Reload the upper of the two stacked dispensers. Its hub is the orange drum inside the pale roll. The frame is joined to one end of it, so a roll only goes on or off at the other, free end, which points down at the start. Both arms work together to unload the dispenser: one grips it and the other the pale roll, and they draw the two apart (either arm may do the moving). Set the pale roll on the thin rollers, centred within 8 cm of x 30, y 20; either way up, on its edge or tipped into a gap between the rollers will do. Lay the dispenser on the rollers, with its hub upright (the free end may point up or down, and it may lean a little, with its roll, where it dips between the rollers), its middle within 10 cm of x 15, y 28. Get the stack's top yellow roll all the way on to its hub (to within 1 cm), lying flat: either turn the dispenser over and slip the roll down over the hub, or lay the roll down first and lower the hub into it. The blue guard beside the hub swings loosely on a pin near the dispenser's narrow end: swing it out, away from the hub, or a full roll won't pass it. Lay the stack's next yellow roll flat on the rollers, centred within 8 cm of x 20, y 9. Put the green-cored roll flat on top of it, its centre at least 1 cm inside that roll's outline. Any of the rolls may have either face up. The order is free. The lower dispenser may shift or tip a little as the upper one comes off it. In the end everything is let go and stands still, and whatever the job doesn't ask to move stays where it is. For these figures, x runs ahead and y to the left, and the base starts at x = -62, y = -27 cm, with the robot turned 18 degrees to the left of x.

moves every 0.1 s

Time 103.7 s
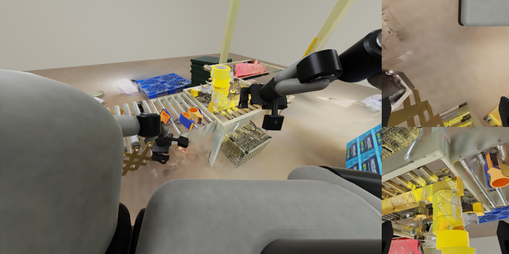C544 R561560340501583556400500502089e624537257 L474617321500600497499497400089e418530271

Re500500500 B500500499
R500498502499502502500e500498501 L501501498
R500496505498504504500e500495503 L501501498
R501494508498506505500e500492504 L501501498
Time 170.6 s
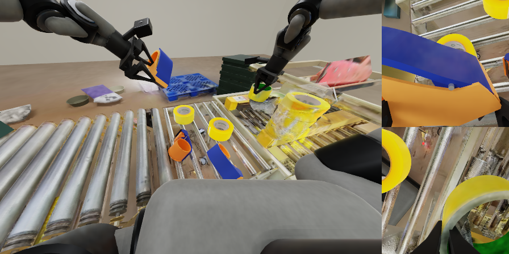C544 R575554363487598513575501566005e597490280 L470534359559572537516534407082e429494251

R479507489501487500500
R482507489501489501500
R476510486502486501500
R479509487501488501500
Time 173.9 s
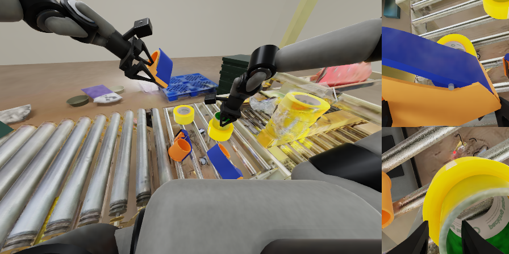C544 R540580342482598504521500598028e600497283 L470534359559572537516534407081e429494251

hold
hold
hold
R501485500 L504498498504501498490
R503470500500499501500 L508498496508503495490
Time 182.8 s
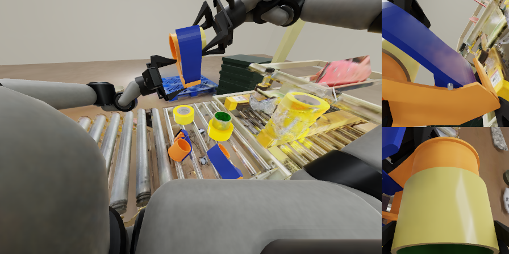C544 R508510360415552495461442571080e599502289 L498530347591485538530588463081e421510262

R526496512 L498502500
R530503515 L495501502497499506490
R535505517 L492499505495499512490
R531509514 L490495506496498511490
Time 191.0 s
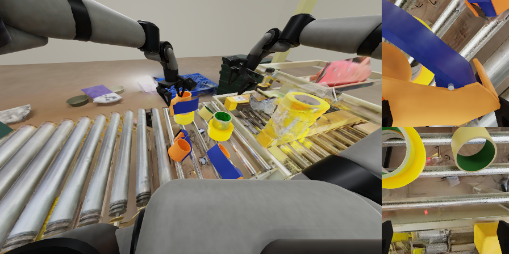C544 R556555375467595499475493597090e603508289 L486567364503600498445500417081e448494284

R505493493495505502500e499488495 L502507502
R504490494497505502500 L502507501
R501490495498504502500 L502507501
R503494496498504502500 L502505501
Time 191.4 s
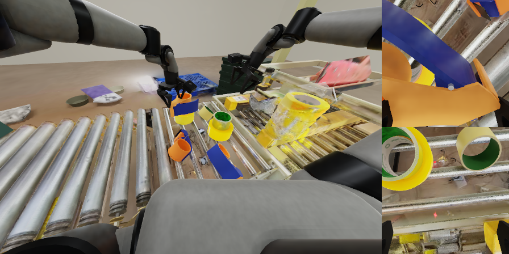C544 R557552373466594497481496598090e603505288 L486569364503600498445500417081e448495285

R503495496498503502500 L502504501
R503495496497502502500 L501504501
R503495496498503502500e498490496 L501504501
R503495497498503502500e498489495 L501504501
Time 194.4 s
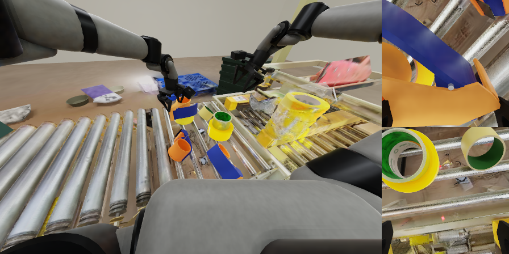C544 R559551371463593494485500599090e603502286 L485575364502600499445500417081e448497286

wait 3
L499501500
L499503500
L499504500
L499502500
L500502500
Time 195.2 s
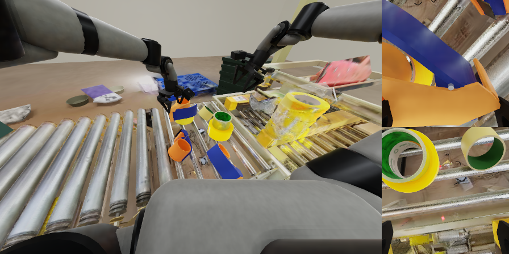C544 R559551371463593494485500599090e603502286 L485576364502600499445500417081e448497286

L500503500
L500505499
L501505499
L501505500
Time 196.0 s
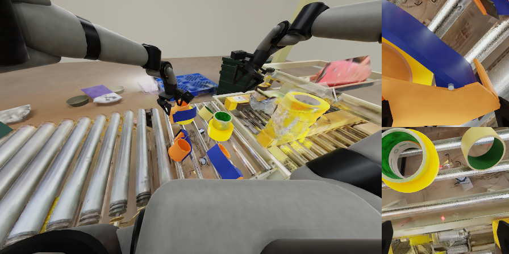C544 R559551371463593494485500599090e603502286 L484580364503600499445501417081e447498287

L502505500
L502505500
L502505500
L502505500
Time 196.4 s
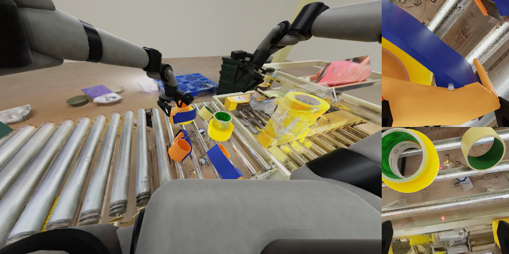C544 R559551371463593494485500599090e603502286 L484582364503600499445501417081e447499287

L502505500
L502505500
L502505500
L502505500
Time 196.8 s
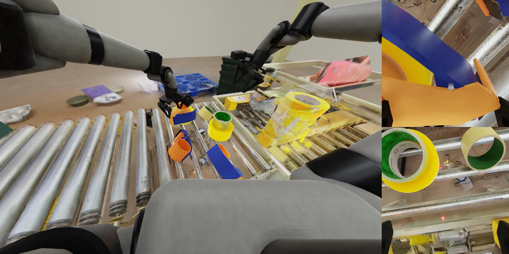C544 R559551371463593494485500599090e603502286 L484584364503600499445501417081e447500288

L502505500
L502505500
L502505501
L502505501
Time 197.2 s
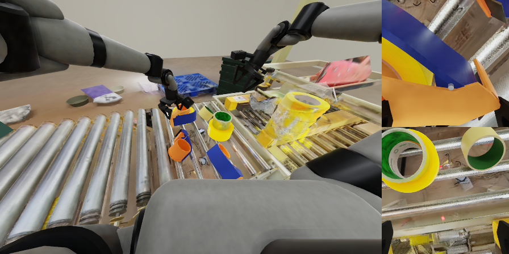C544 R559551371463593494485500599090e603502286 L484586364503600499445501417081e447500289

L501505501
L501505500
L501505500
L501504501
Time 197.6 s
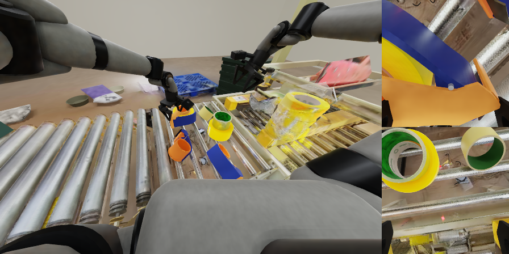C544 R559551371463593494485500599090e603502286 L484588364503600499445501417081e447501289

L501504501
L502503501501499500514
L501501501500499500510
L501499500500500501509
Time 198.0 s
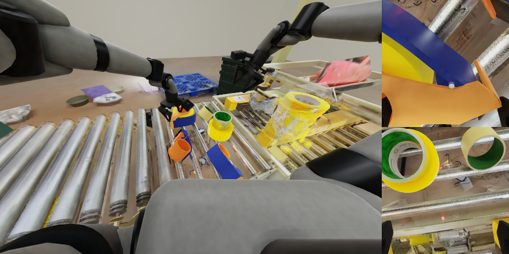C544 R559551371463593494485500599090e603502286 L484589364503600499445501416088e447502290

hold
hold
hold
hold
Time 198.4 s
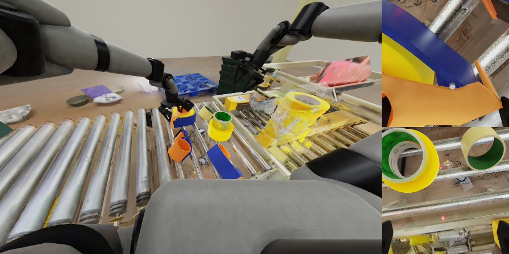C544 R559551371463593494485500599090e603502286 L484589364503600500445501416089e447502290

hold
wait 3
L500480499
L501461498
L503449493
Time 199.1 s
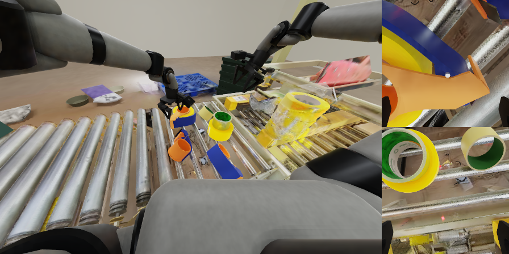C544 R559551371463593494485500599090e603502286 L485581363501600499445500416089e448498287

L504448489
L504452484
L504452484
L502468491
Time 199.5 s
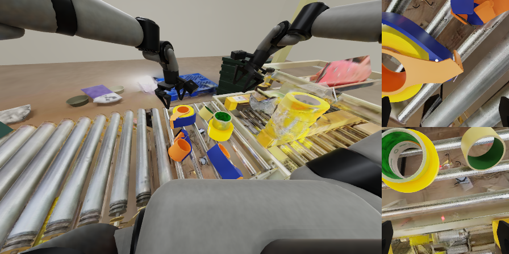C544 R559551371463593494485500599090e603502286 L487564358502600500444501417089e447491279

L500486497
L499499498
L499500498
L499500499
L498500499
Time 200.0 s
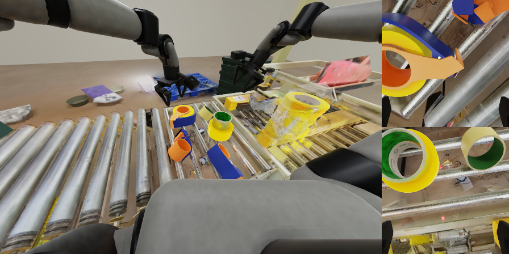C544 R559551371463593494485500599090e603502286 L487562357502600500444501417089e447490278

L498499499
hold
hold
hold
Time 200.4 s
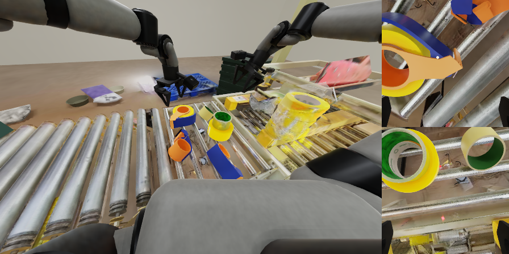C544 R559551371463593494485500599090e603502286 L487562357502600500445501417089e447490277

hold
hold
hold
hold
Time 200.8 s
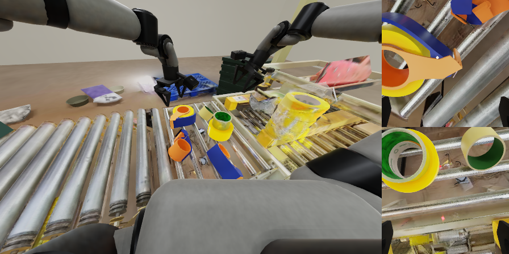C544 R559551371463593494485500599090e603502286 L487562357502600500445501417089e447490277

hold
hold
hold
hold
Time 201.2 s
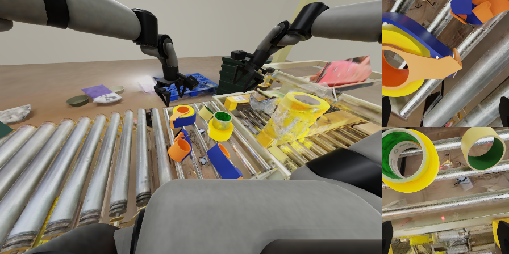C544 R559551371463593494485500599090e603502286 L487562357502600500445501417089e447490277

hold
hold
hold
hold
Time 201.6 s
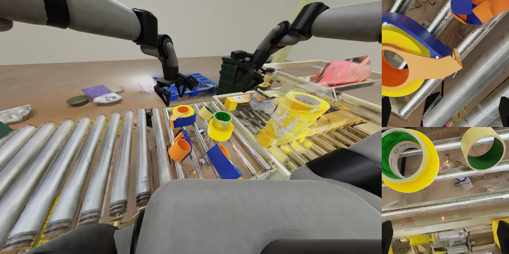C544 R559551371463593494485500599090e603502286 L487562357502600500445501417089e447490277

done
